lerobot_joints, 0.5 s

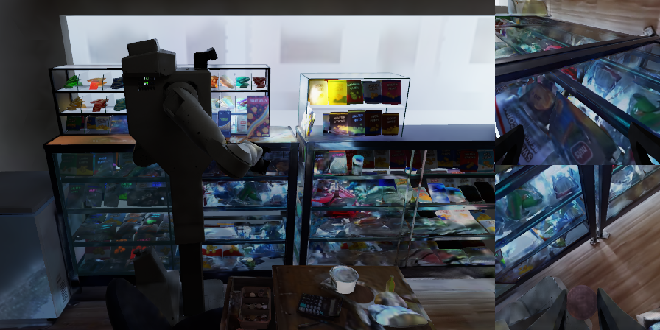R joints -54 -63 90 131 -81 -31 -22, 387 -50 -53, 33 58 -75, 76 -63 -15, 26. L joints -39 -3 6 -136 -89 -7 48, 352 248 -100, 75 1 -66, -66 1 -75, 89. Camera 62 -1807 640, 13 93 -34, 99 -14 0
{"right_j1.pos": -54.0, "right_j2.pos": -62.5, "right_j3.pos": 90.3, "right_j4.pos": 130.9, "right_j5.pos": -80.8, "right_j6.pos": -30.7, "right_j7.pos": -22.2, "right_grip.pos": 28, "left_j1.pos": -38.9, "left_j2.pos": -3.3, "left_j3.pos": 6.2, "left_j4.pos": -136.2, "left_j5.pos": -88.6, "left_j6.pos": -6.6, "left_j7.pos": 47.8, "left_grip.pos": 99}

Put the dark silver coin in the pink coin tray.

{"right_j1.pos": -48.4, "right_j2.pos": -70.4, "right_j3.pos": 91.7, "right_j4.pos": 130.4, "right_j5.pos": -78.0, "right_j6.pos": -23.7, "right_j7.pos": -22.5, "right_grip.pos": 24, "left_j1.pos": -39.1, "left_j2.pos": -3.2, "left_j3.pos": 6.5, "left_j4.pos": -136.2, "left_j5.pos": -88.3, "left_j6.pos": -6.7, "left_j7.pos": 47.8, "left_grip.pos": 99}
